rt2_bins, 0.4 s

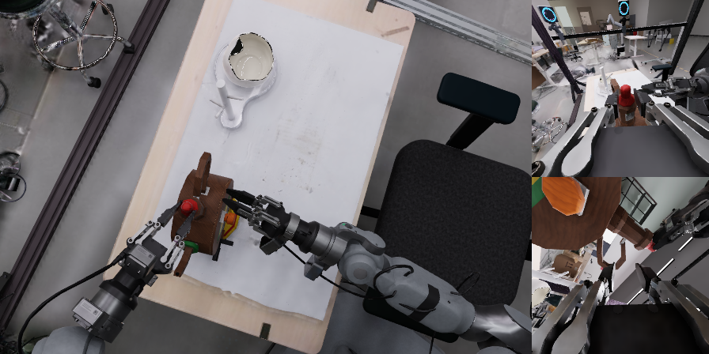R 492 -243 261, 96 21 17, -26 51 82, 39. L 534 -173 312, 9 -93 -35, -100 -9 -1, 26. Camera 399 -233 1037, 8 -11 -99, -78 -62 1

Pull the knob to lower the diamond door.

0 125 117 135 157 133 128 154 128 128 128 128 128 128 189
